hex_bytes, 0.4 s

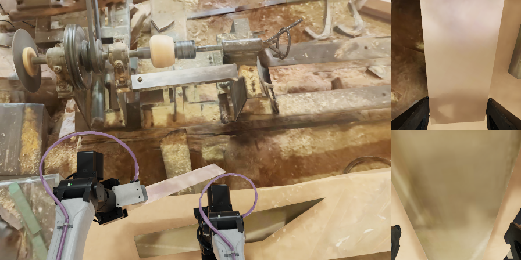R 26 952 42, -22 97 -5, 16 -1 -99, 90. L -206 888 122, 18 98 4, 32 -2 -95, 49. Camera 1011, 0 93 36, 100 0 0

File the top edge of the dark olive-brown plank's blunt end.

7FD8098918238048120007FC7FF800800800800ECF
